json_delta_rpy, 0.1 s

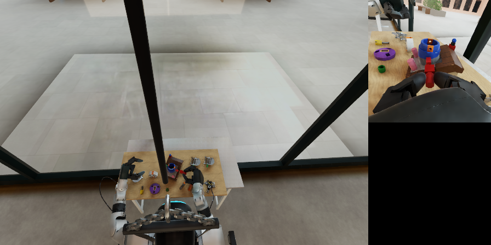R 337 -51 137, 45 86 -24, 89 -42 15, 11, tips -25 70 123, -24 89 121, -58 39 54. L 354 183 207, 31 -94 -18, 78 14 62, 50, tips 16 49 128, 16 104 126, 46 35 50. Camera -75 -17 1056, 66 -4 -75, -5 -100 1

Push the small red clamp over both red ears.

{"right": {"position": {"x": 0.3, "y": 0.5, "z": -0.2}, "rotation": {"roll": -0.1, "pitch": 0.2, "yaw": 0.0}, "grip": 0.00}, "left": {"grip": 0.58}}
